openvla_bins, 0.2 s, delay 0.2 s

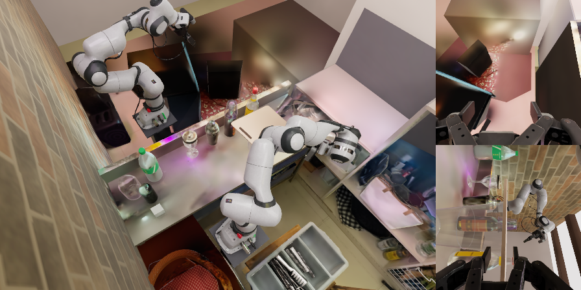R 387 -65 1354, -91 -37 20, 2 -50 -86, 40. L -163 -636 1495, 39 18 90, 59 70 -40, 90. Camera 1368, 0 -52 -86

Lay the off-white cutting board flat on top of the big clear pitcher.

133 130 127 128 128 129 114 128 128 128 128 128 128 255
